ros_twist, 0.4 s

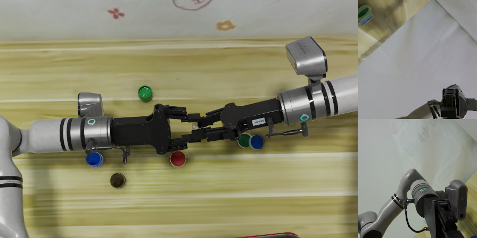R 285 -22 241, -6 96 -26, 66 -16 -73, 34. L 286 -4 242, -5 -100 -2, 73 -5 68, 35. Camera 157 32 863, 23 -3 -97, -11 -99 0

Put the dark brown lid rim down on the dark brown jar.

right_twist: {linear: {x: 0.000, y: 0.000, z: 0.000}, angular: {x: 0.01, y: 0.00, z: 0.00}}
right_gripper: {position: 0.025}
left_twist: {linear: {x: -0.003, y: -0.004, z: 0.003}, angular: {x: -0.01, y: 0.00, z: -0.01}}
left_gripper: {position: 0.027}
